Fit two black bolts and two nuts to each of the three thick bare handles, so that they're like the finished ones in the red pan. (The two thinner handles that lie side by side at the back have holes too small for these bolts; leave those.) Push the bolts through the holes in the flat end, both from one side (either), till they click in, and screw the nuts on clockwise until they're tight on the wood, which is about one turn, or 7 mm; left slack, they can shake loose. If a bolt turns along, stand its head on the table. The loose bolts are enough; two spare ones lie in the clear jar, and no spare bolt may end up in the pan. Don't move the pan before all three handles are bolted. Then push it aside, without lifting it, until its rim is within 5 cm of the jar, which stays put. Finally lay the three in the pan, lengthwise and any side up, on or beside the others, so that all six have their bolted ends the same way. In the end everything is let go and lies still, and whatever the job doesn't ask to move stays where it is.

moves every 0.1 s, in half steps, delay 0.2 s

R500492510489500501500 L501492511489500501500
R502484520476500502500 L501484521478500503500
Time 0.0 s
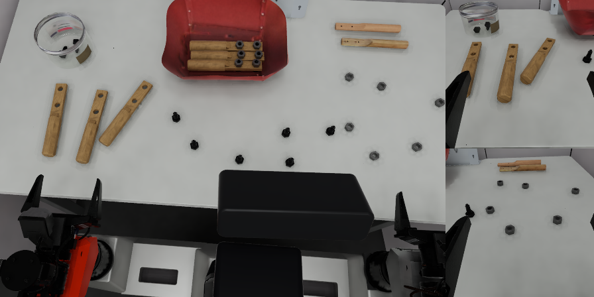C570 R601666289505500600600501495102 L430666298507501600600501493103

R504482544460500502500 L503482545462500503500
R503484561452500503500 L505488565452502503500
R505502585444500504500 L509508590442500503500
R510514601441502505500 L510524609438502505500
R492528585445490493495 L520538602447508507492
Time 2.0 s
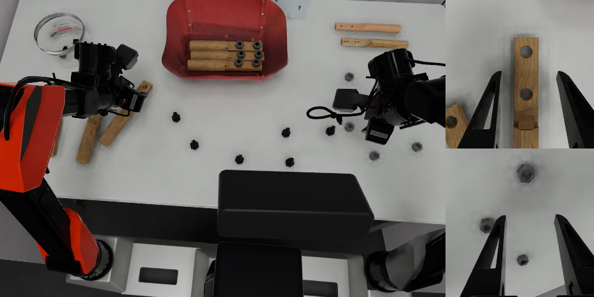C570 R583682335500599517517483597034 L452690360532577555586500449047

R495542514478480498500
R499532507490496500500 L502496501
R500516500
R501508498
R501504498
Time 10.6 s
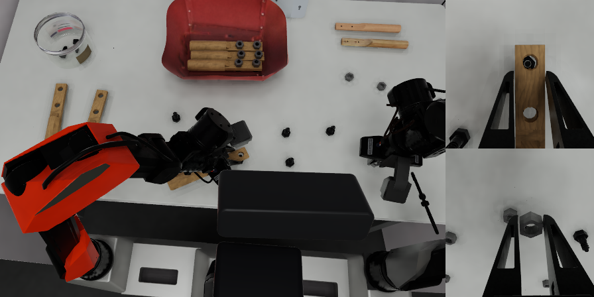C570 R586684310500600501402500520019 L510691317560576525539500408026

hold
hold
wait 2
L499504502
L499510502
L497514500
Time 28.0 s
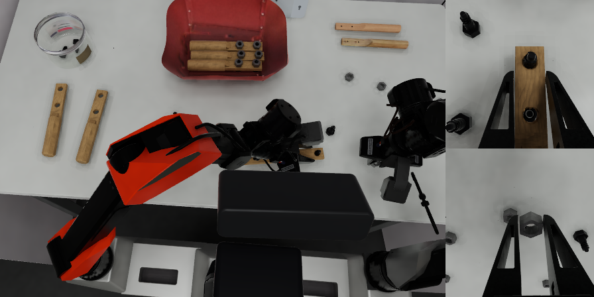C570 R586684310500600501402500520019 L554691319581558506507501400026

L502494501
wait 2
L500502500
L500506500
L500512500
L502514501
L500516500
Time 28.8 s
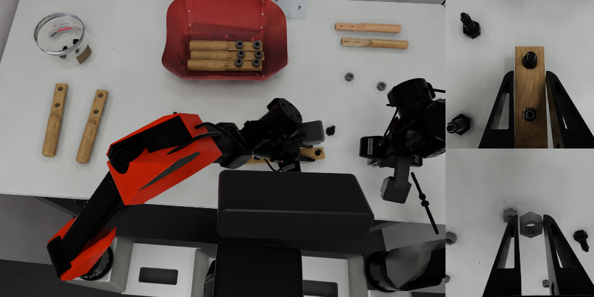C570 R586684310500600501402500520019 L554691319581558506507501400026

L500516500
L500510500
L502506501
hold
hold
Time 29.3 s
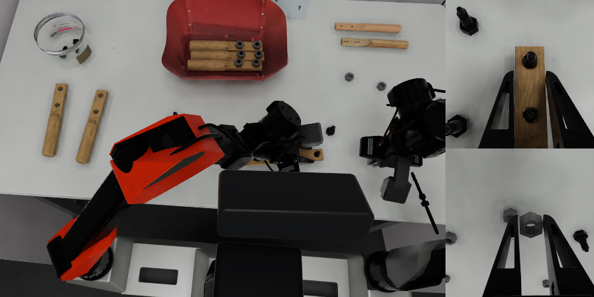C570 R586684310500600501402500520019 L554693319581559506507500400026

hold
hold
L500506500
L500512500
L500516500
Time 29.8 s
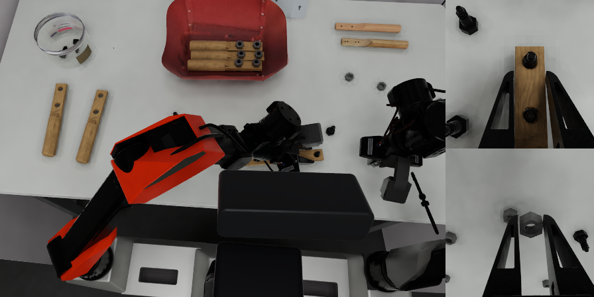C570 R586684310500600501402500520019 L554694319581558506507501400026

L500518500
L499518502
L497518500
L497514500
L497514500
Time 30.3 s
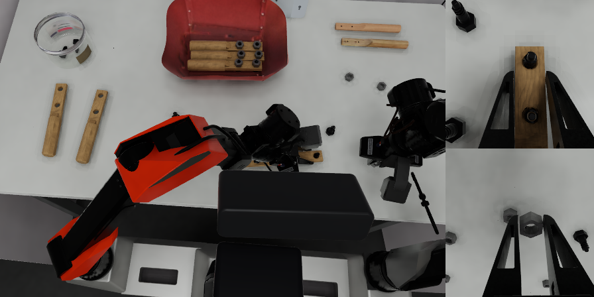C570 R586684310500600501402500520019 L555697319582558506507501400026

L497510500
L499508502
L497508500
L497508500
L499508502
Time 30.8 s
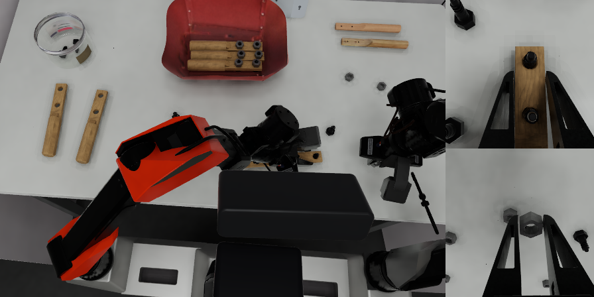C570 R586684310500600501402500520019 L555697319582557506507501400026

L497508500
L497508500
L497508500
L498506499
L498504499
L498504499
L498504499
L498504499
L498504499
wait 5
R495480514500494500490 L500492500
R489458527500488500490 L500482500
R464440546503480500490 L500484500500500500517
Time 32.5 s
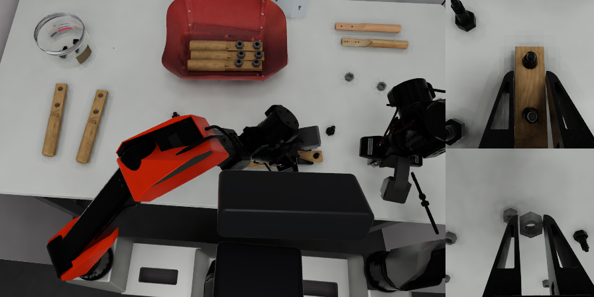C570 R586682310500600500402500518019 L555697319582557506507501400026

R440434555500474500490 L500484500501500498517
R412454551500472500490 L483478499501500498513
R394480545500472500490 L469464501502500494500
R386508526498470499490 L436462501503500492500
R384522519498470499490 L416464501505500491500
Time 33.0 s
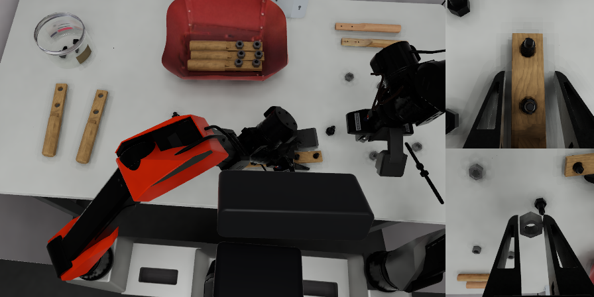C570 R570669321499600502400499498019 L550699318579561505507499400041

R401552497497472498490 L405466502504500485500
R416576481497472498490 L403468501505500481500
R448580472495478496490 L418472505505498481496
R472572478497482498490 L435478503505498484500
R491554488498488499490 L459480504505500486492
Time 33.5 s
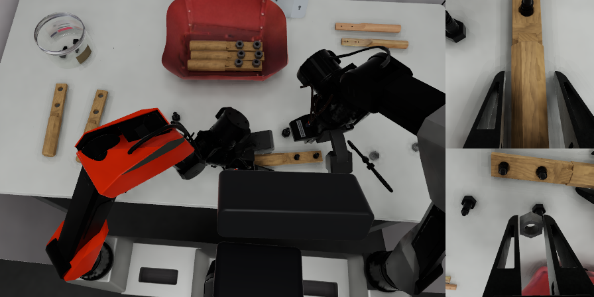C570 R548680320499600501403499475019 L528699317583555504506498400040

R498538493498492499490 L474480505506500489494
R500524497 L491480505505500491500
R501518498 L499480504505500494500
R501512498 L506478505505500494500
R501506498 L506478505505500494500
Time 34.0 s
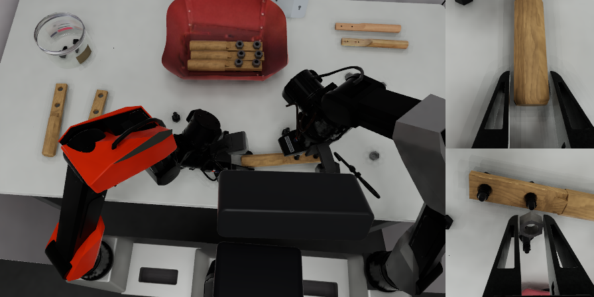C570 R547689319499600501405500470019 L521699317585552505506499400033

L506478505505500494500
L508478506505500494500
L506482505
L505486504
L503490502
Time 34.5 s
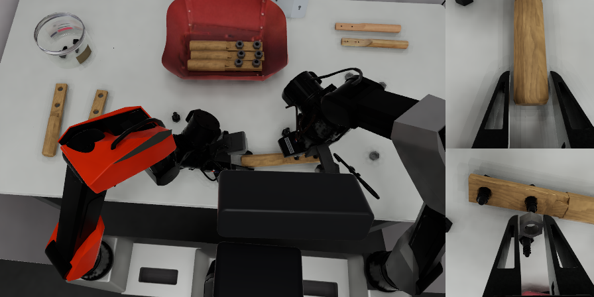C570 R547689319499600501405500470019 L521699317586551505506499400033

L502494501
hold
hold
hold
hold
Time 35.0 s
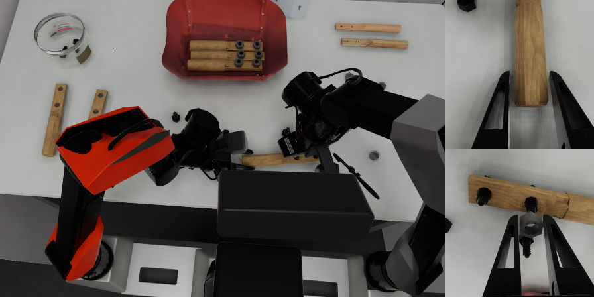C570 R547689319500600501405500470019 L521697317586550506506500400033

R498508499 L481498498500500500509
R496514495 L460496497500500500509
R499518494 L441494497499500502508
R500516497 L437490499
R500516497 L450490502
R500516497 L464494500
R500514500498552499490 L481496498
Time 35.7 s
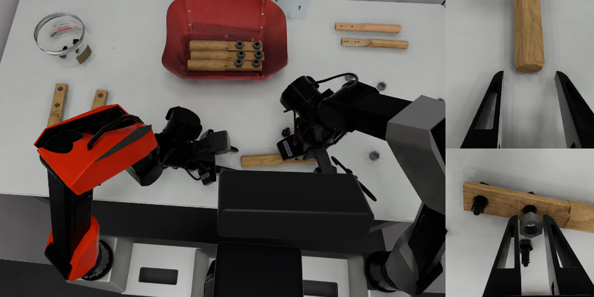C570 R547693318499600501405500469019 L510696317586550505506500400044

R500508500498602499490 L491500498
R498504499501614498490
R500504497501614498490 L497502500
R500504497500614500490 L497502498
R500504497498614499490 L497502498
